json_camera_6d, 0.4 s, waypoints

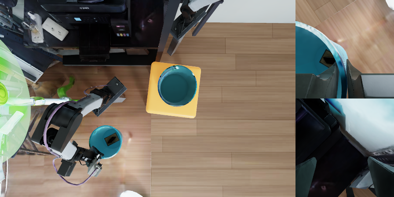R -9 -608 562, -58 -58 56, 71 -70 1, 87. L -256 321 852, 62 47 63, -56 82 -6, 11. Camera 1404, 1 -2 -100
{"right": {"position": [-0.009, -0.608, 0.562], "rotation": [-0.388, -0.410, -0.825, 0.714, -0.700, 0.013], "gripper": 0.087}, "left": {"position": [-0.256, 0.321, 0.852], "rotation": [0.551, 0.316, -0.772, -0.563, 0.824, -0.065], "gripper": 0.011}}

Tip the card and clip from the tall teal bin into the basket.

{"right": {"position": [-0.009, -0.608, 0.562], "rotation": [-0.387, -0.410, -0.826, 0.714, -0.700, 0.013], "gripper": 0.087}, "left": {"position": [-0.299, 0.270, 0.723], "rotation": [0.490, 0.336, -0.804, -0.756, 0.623, -0.200], "gripper": 0.000}}
